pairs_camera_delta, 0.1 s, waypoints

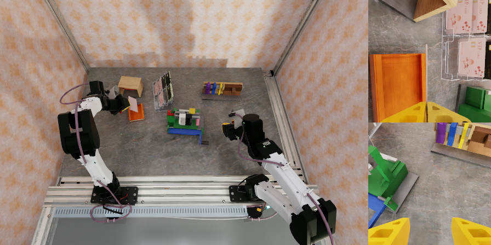R 204 6 898, -30 -38 88, 94 -30 19, 38. L -287 -91 1037, 54 -7 84, 74 -44 -51, 1. Camera 953, 1 -49 -87

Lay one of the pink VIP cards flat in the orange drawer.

R: position x=+0 y=+0 z=+0 rotation rx=+0.1 ry=+0.2 rz=-0.2 grip=-1 | L: position x=+2 y=+19 z=+5 rotation rx=-0.9 ry=+1.7 rz=-0.9 grip=-1
